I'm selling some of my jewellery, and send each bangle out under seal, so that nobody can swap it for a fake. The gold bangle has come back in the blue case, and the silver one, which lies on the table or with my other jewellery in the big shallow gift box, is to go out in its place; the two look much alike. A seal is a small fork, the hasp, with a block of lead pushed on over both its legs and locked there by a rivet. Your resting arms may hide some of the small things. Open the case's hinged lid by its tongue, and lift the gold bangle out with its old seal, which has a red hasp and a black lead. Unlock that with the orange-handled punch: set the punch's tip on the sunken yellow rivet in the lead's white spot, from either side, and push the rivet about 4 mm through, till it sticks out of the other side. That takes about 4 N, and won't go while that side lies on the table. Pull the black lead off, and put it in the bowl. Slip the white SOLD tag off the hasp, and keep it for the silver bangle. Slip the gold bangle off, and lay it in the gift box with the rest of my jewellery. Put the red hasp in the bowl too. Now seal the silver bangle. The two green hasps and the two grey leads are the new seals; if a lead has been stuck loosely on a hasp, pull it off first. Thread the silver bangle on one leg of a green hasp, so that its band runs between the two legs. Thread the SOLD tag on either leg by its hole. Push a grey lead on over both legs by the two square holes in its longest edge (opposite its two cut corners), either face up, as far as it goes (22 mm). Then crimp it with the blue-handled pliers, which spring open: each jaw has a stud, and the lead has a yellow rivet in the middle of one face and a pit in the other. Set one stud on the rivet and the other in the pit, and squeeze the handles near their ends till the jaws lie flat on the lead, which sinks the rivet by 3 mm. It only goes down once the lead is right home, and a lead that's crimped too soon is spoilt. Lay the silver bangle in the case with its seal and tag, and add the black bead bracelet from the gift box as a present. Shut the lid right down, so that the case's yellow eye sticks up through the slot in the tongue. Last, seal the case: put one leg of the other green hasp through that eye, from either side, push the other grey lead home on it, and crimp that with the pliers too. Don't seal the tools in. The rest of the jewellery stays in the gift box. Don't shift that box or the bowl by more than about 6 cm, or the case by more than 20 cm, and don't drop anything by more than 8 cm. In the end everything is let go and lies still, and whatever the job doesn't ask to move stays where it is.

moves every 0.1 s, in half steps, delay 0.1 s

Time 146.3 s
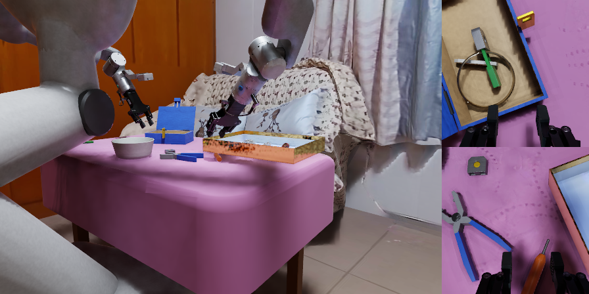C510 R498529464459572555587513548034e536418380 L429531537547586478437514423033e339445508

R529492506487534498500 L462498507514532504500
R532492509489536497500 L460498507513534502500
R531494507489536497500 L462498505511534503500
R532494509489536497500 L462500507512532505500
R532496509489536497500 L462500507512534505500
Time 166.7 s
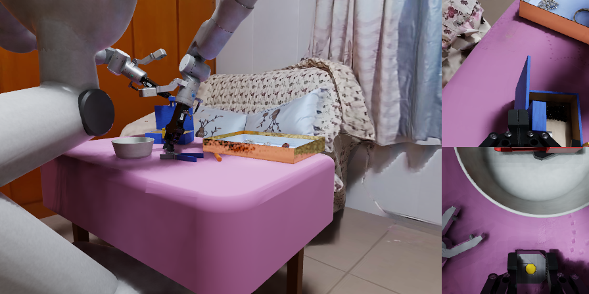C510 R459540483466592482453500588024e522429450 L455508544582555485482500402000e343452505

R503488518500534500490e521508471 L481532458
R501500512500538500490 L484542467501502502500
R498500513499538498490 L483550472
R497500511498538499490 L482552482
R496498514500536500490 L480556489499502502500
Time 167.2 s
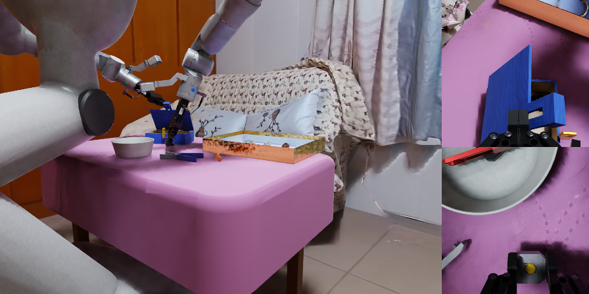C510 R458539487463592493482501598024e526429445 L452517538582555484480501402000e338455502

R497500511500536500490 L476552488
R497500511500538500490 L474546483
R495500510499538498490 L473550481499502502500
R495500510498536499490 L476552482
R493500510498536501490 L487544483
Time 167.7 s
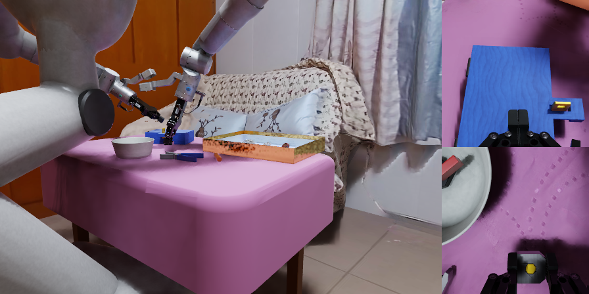C510 R457539491463593507520500598024e528434439 L446530534581556482478501402000e338458500

R495500510500538500490e506530471 L493540483499502502500
R492500507500536500490e504534470 L497530490
R491502505498536501490 L498522494e510516491
R491502505498536501490 L499512496e505514490
R489502505498536501490 L501504498
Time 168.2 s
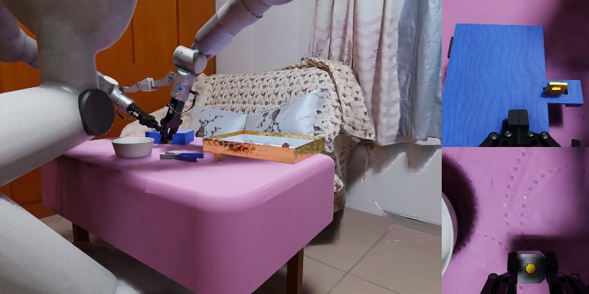C510 R456539495468593519549500587024e528441434 L445535533580557482477500403000e339460498

R489502505498536501490 L497480497
R489502505500536500490 L496454495
R487502504501536502490 L474456483500508500500
R484504501499536502490 L453474468502518499500
R484504501498536501490 L441498461501520502534
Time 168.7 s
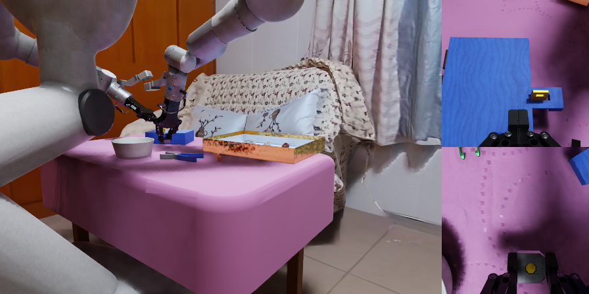C510 R454539498476593529576499565024e525451428 L441527529579557476471500404000e334458498

R482504501499536502490 L440512459501520502534
R485504498499520502490 L463512473500512500526
R487504498499520502490 L463520473499512502508
R489502505500530500490 L450526465501520502500
R485502498499520502490e484516501 L460522478501512502500
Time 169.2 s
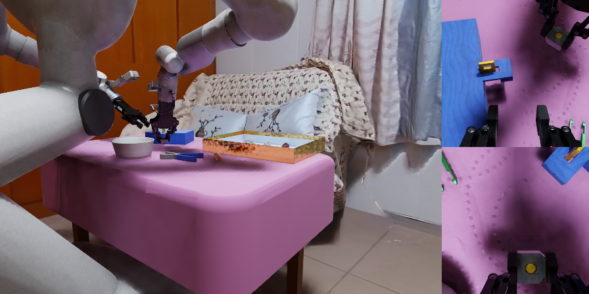C510 R453539499486593535591498542024e519460424 L429531520574557464455501411033e330456497

R483502499499520502490e484516503 L463524480498510501500
R492500507500530500490 L454530472498516501500
R484502501499520502490 L465528479499510502500
R489506499501516502490 L472522483501508502500
R495504504500520500490 L467522480500510500500
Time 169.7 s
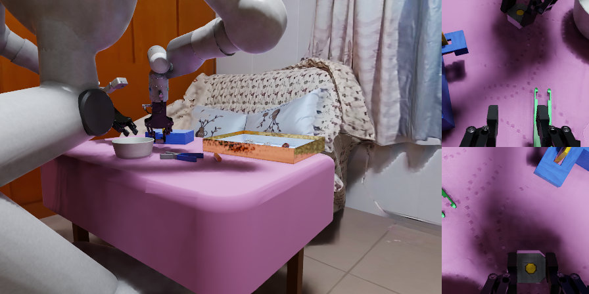C510 R450539500491592538597499524024e514466423 L421536515569557456446501416033e329456496

R491506498498520501490 L465524481498510501500
R490504503501516502490 L473520485499506502500
R490512501501518502490 L489512491
R492516502498522501490 L496504495
R491514498498516501490 L498502499
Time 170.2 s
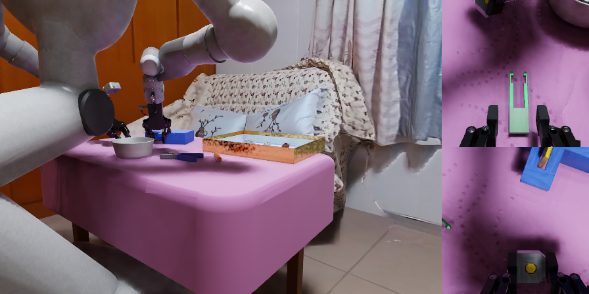C510 R449541501498592539600499506024e509470423 L416539512567557453442500419033e328457496

R494512500501508502490 L498502499e501488510
R498516499 Le501488510
R499518498 L495500504
R499518498
R498514499
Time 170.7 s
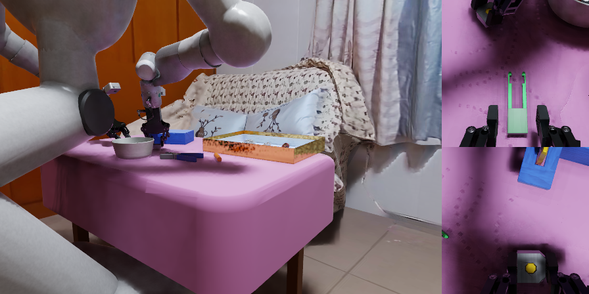C510 R448544501499592539600500502024e507472422 L416539512567558452442500419033e329456497

R497508497
R497504497
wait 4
R500502500498498499514
R500502500498498499514
R500500500500500500512
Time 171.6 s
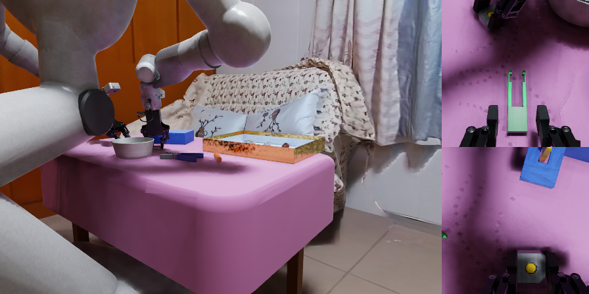C510 R448545501499592538600500503034e507472422 L416539512567558453442500418033e328455497

hold
hold
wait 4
R502480499501496502500
R502462499502492501500
R504462505502492501500
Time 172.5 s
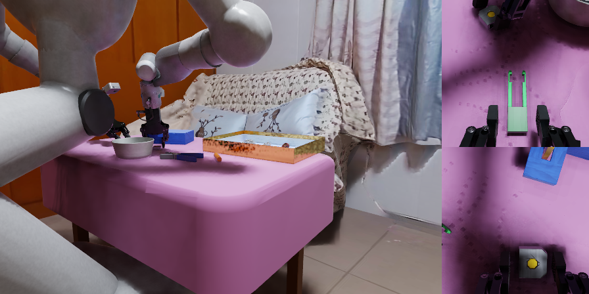C510 R448541500497592539600501506037e509470422 L416539512567558453442500418033e328455497

R506478505506480505500
R507486504511468509500
R515492500510464507500
R513492500510464507500
R511492503510466507500 Le503490510
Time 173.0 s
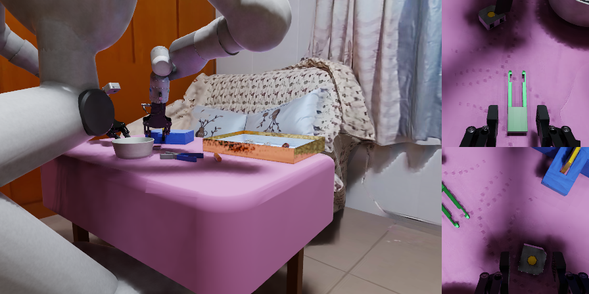C510 R447537501476587543593508536037e519462420 L416539512567557453442500418033e328455497

R511494503510466507500 Le503490510
R509496503510466507500
R512498505509466508500
R510498505509466508500
R512498507510466507500
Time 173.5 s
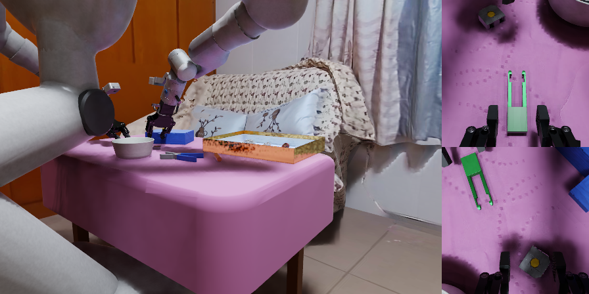C510 R447536500456580540577512563037e526453420 L416540512567558453442500418033e329454498

R510500505510466507500
R510502507510466507500e504488507
R508502506510466507500e499494511
R506502507509468510500
R504504505509466510500 Le503492510
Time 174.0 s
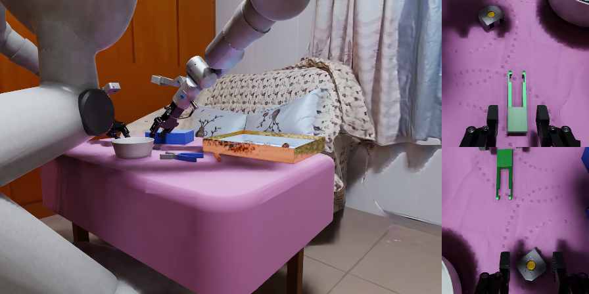C510 R447536500437572529551511585037e527450424 L416539512567558453442500418033e329454498

R504506507511466509500 Le503490510
R504506505511466509500
R503508503509466508500
R504510505509466508500
R502510506511464509500
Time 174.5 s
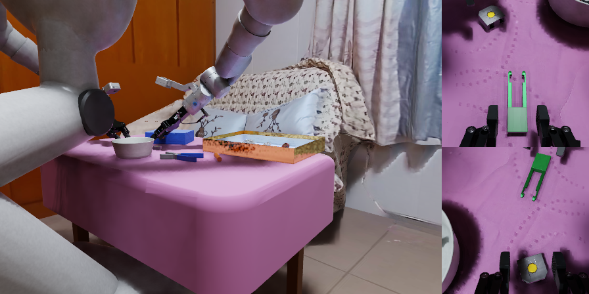C510 R447537500423563511519506598037e524451431 L416539512567558453442500418033e329453499

R503512503509466510500
R503512503509466510500
R504508505506480505500
R500504508
hold
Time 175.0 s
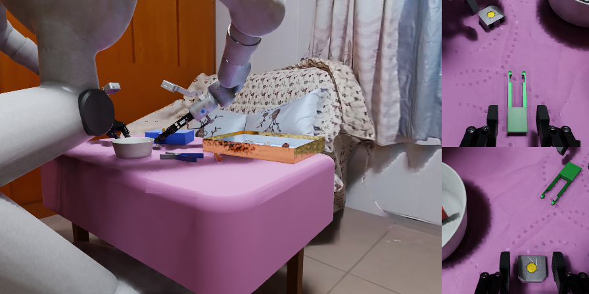C510 R448539499418558497497500600037e517454439 L416539512567557453442500418033e329453499

hold
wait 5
R496506499500502500500 L503508497
R494512500 L507514494
R491516498 L509516489
R491512498 L507512490
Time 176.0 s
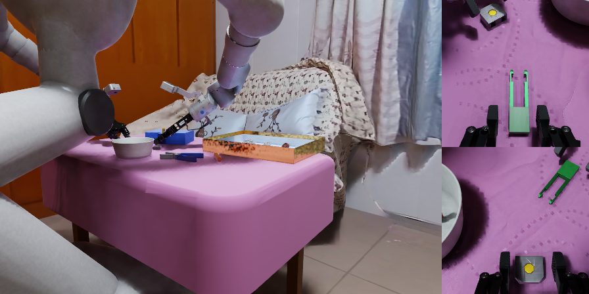C510 R446541500418558498498500600037e516454440 L417541511567558453442500418033e330454499

R495512497 L505512494
R499514498 L501516498
R499516498 L501518496
R498512499501502502462 L500512494500500500467
R498506499501502502462 L501504496500500500467
